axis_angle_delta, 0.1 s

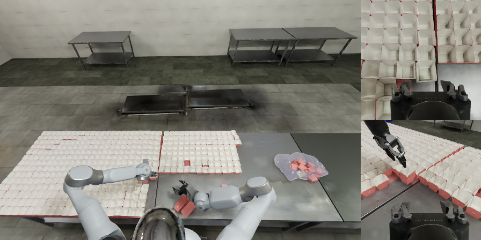R 429 7 127, 58 57 -58, 70 -71 0, 67. L 503 210 113, 34 1 -94, 1 -100 -1, 68. Camera -47 -65 1322, 70 3 -72, 2 -100 -2

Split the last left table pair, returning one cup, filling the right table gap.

right position: -0.2 0.2 0.1; rotation: 0.35 0.23 0.91 0.6; gripper: 6.8
left position: 0.0 0.0 0.0; gripper: 6.8
